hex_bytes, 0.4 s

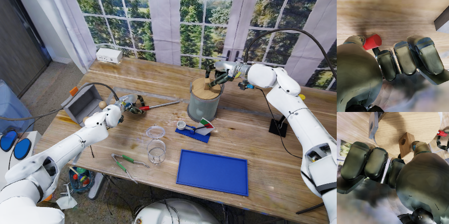R 174 686 674, -47 88 0, -1 0 -100, 24, tips -31 -148 240, -31 -187 242, -13 -141 144, 13 -141 142, 25 -150 134. L -125 881 680, 46 88 12, -26 0 97, 20, tips -34 151 235, -35 183 234, -10 148 141, 10 148 135, 28 157 124. Camera 895, 0 80 60, 100 0 0

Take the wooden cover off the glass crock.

800800800800800800FFF8008008008008008008008008008008008008008008007FC80A7F580B8117F39397D27A18227E285B817800800800800800800800800800
